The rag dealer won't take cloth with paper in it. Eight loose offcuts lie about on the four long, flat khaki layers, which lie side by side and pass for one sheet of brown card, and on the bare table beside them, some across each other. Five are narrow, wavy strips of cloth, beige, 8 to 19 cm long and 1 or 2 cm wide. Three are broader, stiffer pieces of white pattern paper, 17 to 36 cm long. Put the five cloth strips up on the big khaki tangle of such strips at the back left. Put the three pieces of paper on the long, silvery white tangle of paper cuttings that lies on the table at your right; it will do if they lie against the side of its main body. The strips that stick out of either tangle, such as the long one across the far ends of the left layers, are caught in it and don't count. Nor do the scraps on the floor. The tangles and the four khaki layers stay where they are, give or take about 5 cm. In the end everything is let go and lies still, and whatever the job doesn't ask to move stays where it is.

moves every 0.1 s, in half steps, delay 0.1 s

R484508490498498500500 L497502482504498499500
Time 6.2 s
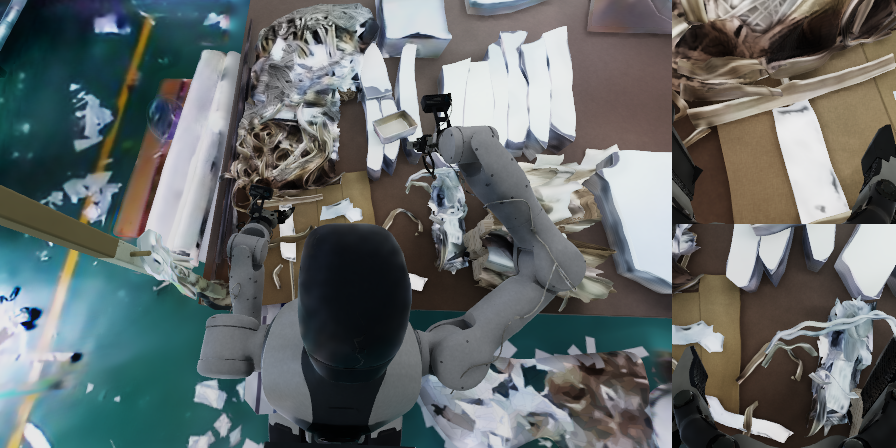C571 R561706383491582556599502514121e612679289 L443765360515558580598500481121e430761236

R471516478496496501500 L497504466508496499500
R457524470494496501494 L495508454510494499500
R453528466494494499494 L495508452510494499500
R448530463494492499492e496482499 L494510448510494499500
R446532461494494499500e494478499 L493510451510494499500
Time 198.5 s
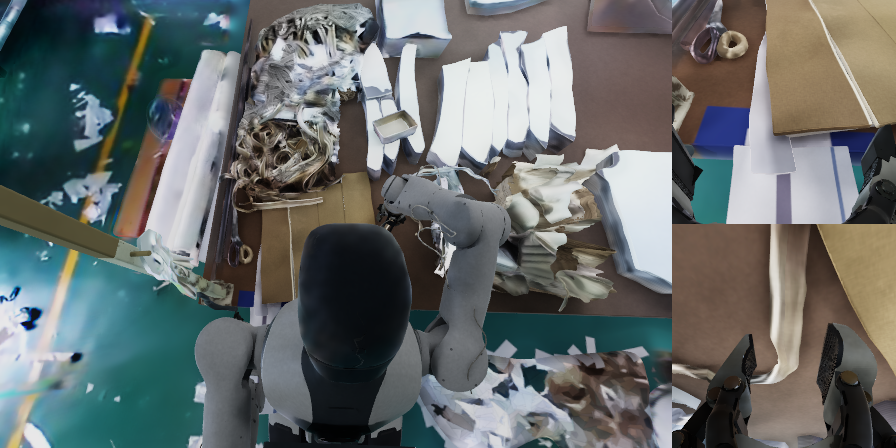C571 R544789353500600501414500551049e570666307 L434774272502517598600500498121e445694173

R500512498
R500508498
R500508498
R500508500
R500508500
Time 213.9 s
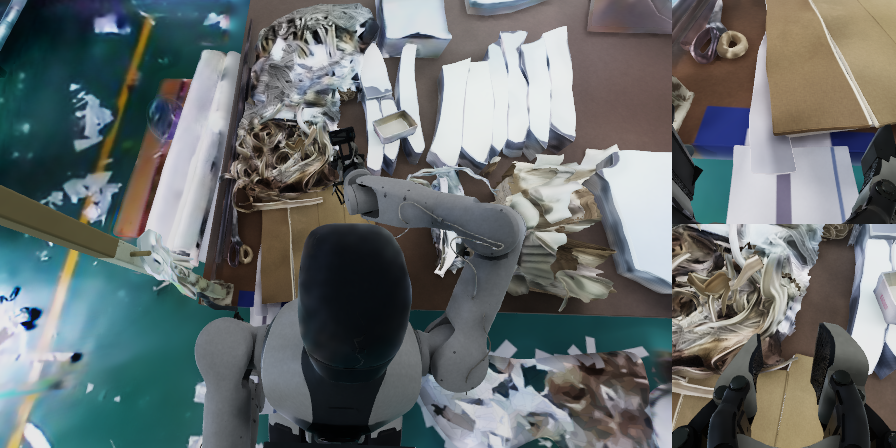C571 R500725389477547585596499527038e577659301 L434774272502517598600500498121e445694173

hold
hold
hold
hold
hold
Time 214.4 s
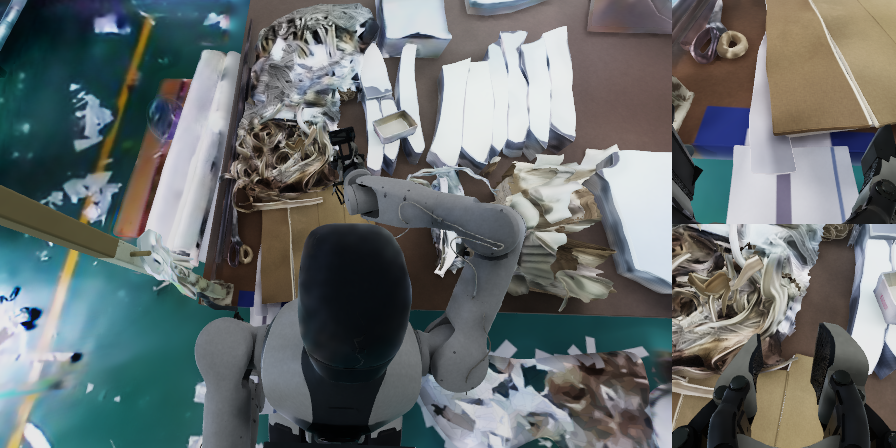C571 R500724389477547585596499527038e577658301 L434774272502517598600500498121e445694173

hold
hold
hold
hold
hold
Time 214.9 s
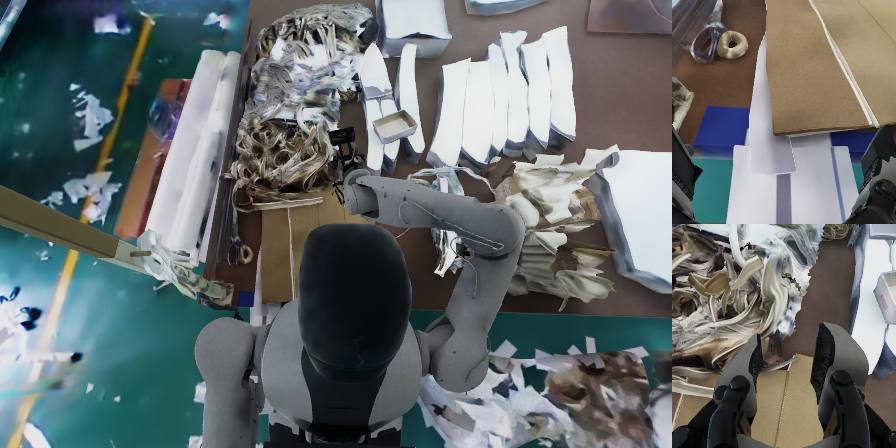C571 R500724389477547585596499527038e577658301 L434774272502517598600500498121e445694173

done
